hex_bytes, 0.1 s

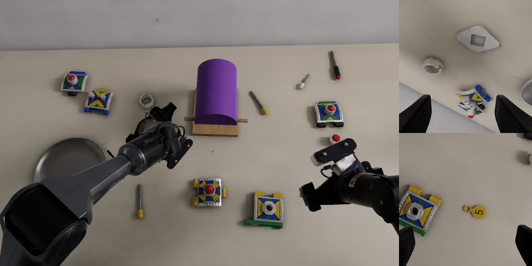R 253 699 206, -13 93 35, 94 0 35, 99. L -155 754 370, -32 79 52, -65 21 -73, 61. Camera 872, -2 90 43, 100 3 0

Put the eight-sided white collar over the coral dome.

8008008008008008000007CF79F89B8067C8897601
